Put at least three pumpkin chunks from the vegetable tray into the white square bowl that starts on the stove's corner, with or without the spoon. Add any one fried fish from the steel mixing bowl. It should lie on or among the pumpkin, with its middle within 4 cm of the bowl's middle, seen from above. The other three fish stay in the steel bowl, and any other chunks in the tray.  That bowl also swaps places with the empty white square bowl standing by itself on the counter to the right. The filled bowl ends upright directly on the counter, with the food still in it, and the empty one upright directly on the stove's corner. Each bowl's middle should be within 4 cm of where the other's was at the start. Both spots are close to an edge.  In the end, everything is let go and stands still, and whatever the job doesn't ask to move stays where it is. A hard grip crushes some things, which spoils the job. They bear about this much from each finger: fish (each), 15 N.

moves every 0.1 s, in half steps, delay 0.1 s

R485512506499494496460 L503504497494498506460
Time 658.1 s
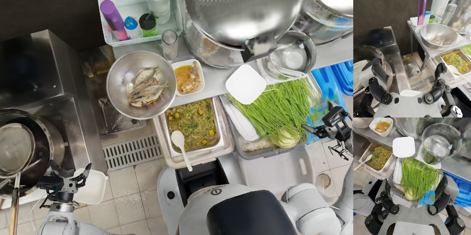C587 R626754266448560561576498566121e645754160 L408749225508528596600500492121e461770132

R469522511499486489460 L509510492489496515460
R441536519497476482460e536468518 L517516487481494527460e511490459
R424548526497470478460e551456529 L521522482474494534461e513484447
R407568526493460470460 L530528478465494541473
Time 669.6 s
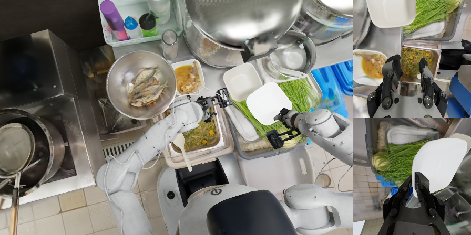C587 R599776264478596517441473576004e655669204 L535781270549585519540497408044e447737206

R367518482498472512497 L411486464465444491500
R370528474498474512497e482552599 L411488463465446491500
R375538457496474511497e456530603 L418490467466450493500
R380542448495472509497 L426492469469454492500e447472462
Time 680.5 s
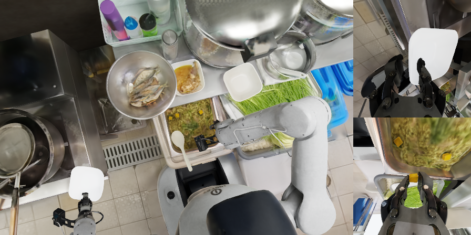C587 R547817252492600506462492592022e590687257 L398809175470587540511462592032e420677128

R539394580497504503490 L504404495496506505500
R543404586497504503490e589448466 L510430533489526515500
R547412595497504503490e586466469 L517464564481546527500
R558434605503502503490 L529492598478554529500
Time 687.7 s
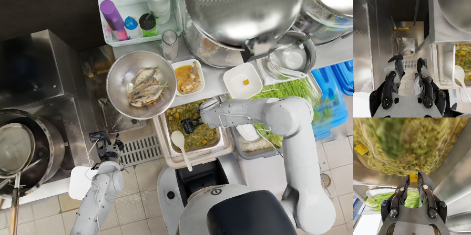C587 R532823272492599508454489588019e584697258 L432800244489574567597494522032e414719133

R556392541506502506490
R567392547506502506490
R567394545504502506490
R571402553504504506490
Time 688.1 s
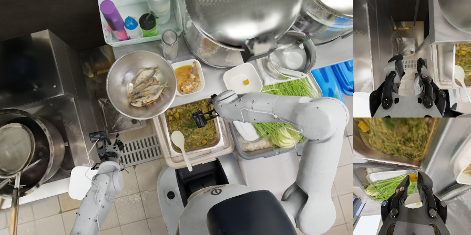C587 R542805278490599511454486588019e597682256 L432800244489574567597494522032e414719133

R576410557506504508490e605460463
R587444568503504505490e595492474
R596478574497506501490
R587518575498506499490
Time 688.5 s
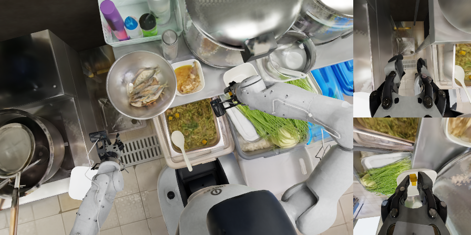C587 R560788291486598512456483588019e616675249 L432800244489574567597494522032e414719133

R573544566498506499490
R543562535
R520566517e501550521
R504558501e498544518
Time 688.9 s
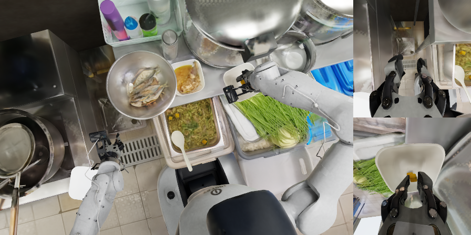C587 R572797302487598512458484589019e621681251 L432800244489574567597494522032e414719133

R500548500
R500526500
R497510501
R497500503
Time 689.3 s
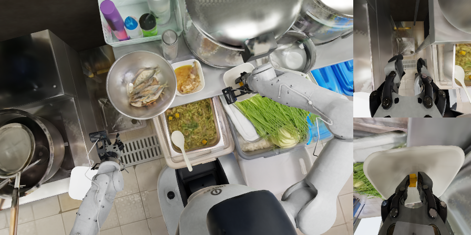C587 R573805302487599511458485590019e620687254 L432800244489574567597494522032e414719133

hold
hold
hold
R497498501500500500518
R499498502500500500518
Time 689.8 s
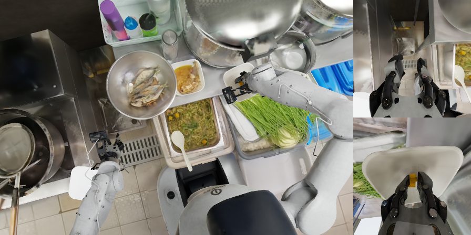C587 R572805302487599511458485590021e620687254 L432800244489574567597494522032e414719133

R500500500500500500514
hold
R499476496
R496450492
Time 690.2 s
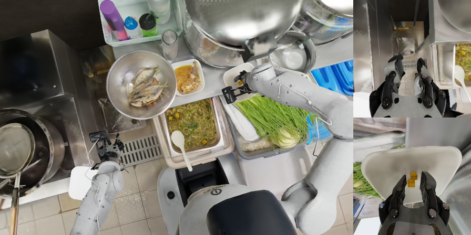C587 R572804302487599511458484590036e620687254 L432800244489574567597494522032e414719133

R475424479
R455412464
R416436443503500503500
R390464430e468480500
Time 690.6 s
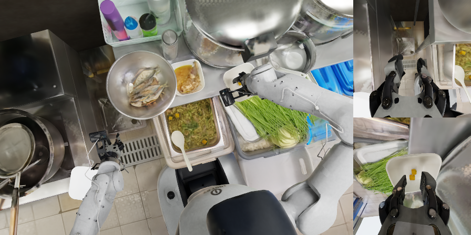C587 R566790297487598512460484590036e620679250 L432800244489574567597494522032e414719133

R382494417501498503500e451500515
R377508420501500504500
R382532423504506501500
R384550430506514500500
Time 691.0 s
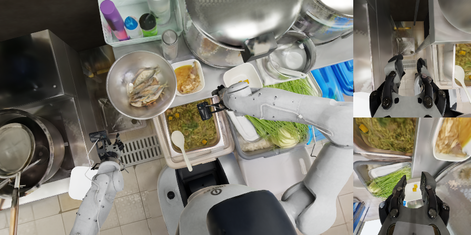C587 R542788284484598515464480591036e608678252 L432800244489574567597494522032e414719133

R390572432507516498500
R393580442509518497500
R396586445508518496500e381590509
R394588444508518496500e380598494
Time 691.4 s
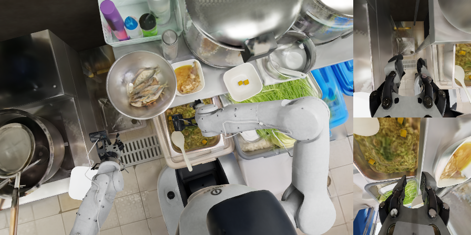C587 R520802272488596525476473593036e585688256 L432800244489574567597494522032e414719133

R409594456507516498500
R424596469504514499500
R460584493503508499500
R485572508e461546479
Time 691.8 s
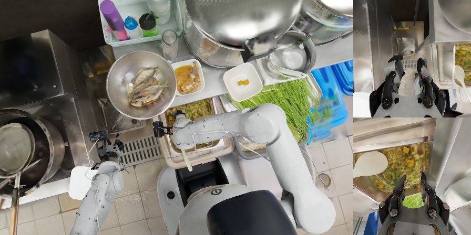C587 R503817266491595530486469594036e566705253 L432800244489574567597494522032e414719133

R501540511e479518487
R502512507
hold
hold
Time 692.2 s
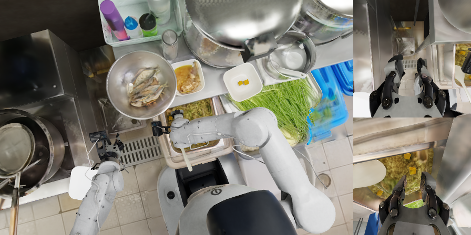C587 R501826267492595530487469594036e561710251 L432800244489574567597494522032e414719133

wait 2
R504512501500510500500
R505522504500520500500
R503528503498516499500
R501526504498506499500
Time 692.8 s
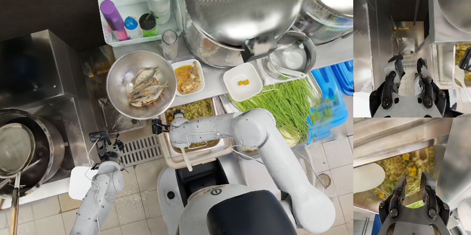C587 R502829267494595531494469595036e560713250 L432800244489574567597494522032e414719133

R500526506e481508487
R500528506e478508484
R503518505
R506510500
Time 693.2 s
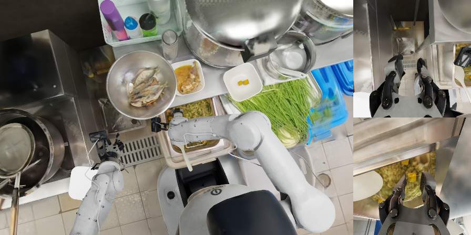C587 R501833269494595531496469595036e558715248 L432800244489574567597494522032e414719133

R508506496
R508506496
R507506498
R507506498
R508506496
R508506496
R508506496501500498473
R507506498501500498473
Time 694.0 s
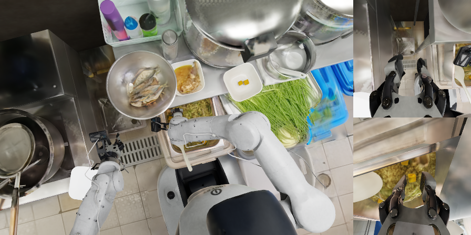C587 R501833269494595531496469595031e557716248 L432800244489574567597494522032e414719133

R507504498501500498483
R503502497498500499490
R503502499498500499490
R503502499500500500490
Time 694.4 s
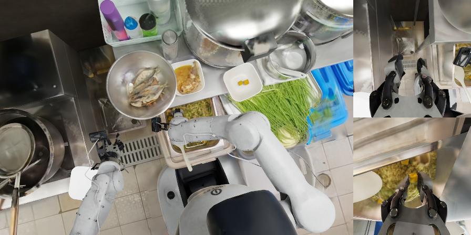C587 R501834269495595531496469595020e557716248 L432800244489574567597494522032e414719133

hold
hold
hold
hold
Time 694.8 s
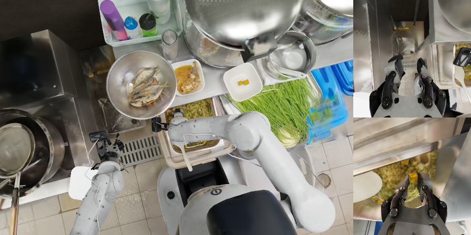C587 R501834269495595531496469595020e557715248 L432800244489574567597494522032e414719133

R503478490 L501478509499508504489
R505456485 L505456516496518507489
R521426488498496499490 L508422534494530513493
R539408496498492499490 L510400545491538516500
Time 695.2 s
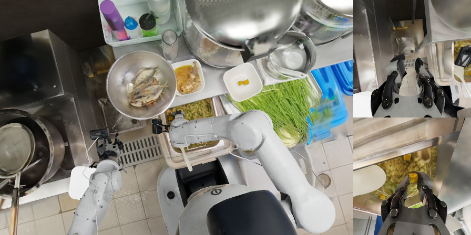C587 R503828266495595530495470595020e560710249 L434795245493576564599497513023e413718135

R569400514499486497490 L521384566492544518500
R587402522499480497490 L533380580491546520500
R595404531498480499490 L549402596494552517500
R598404530498480499490 L558426605498556514500
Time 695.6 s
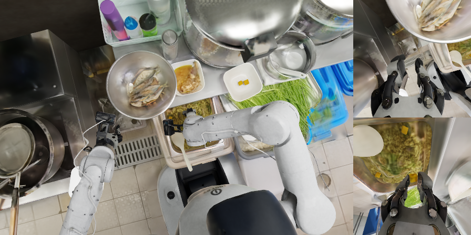C587 R517810268494596527483472595020e573691254 L439776256503583556597510479023e414724145

R601412539499480497490 L560470600499558508500e527552623
R604420549499480497490 L561498596503560505500
R605438566496484501490 L556526586501560503500
R603452576491488503490 L555534583501562503500
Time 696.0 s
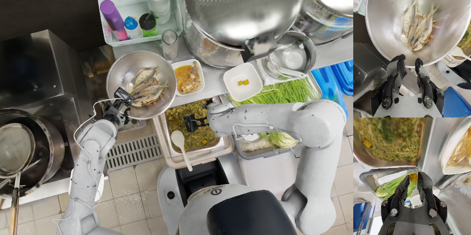C587 R538795275492597523467476591020e594675252 L452772274522584550578516439023e419734169

R604470589491492503490e613502491 L548554577499548502500
R600478600492494504490e601520495 L545570574499534502500
R588504590491496503490 L536588558497516501500
R578522582492496504490 L529598547
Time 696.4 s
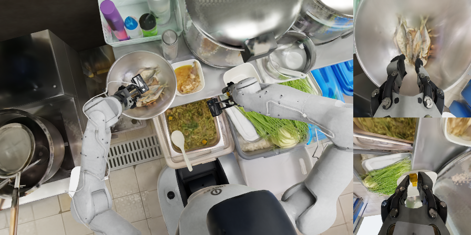C587 R556790289489598515459482590020e612674250 L460782288535584542555518419023e427738185

R546546551 L520584530e527510528
R522562528 L516568516e515498520
R503560505 L501532509
R501550504 L501510504
